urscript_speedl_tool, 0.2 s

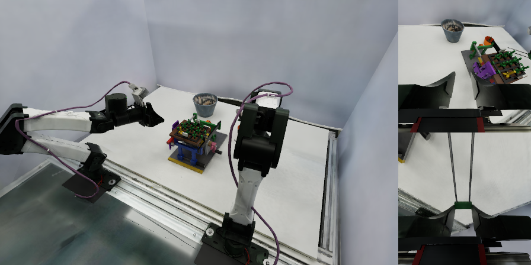R 212 573 562, -8 98 16, 93 2 37, 43. L -186 526 751, 74 19 65, 68 -19 -71, 44. Camera 692, -1 63 77, 100 1 0

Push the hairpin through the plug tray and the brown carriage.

speedl(in_tool([0.035, -0.035, -0.055, 0.15, 0.05, -0.68]), a=5) # right
rq_move(255) # right
speedl(in_tool([0.010, 0.005, 0.002, 0.05, 0.05, -0.09]), a=5) # left
rq_move(126) # left
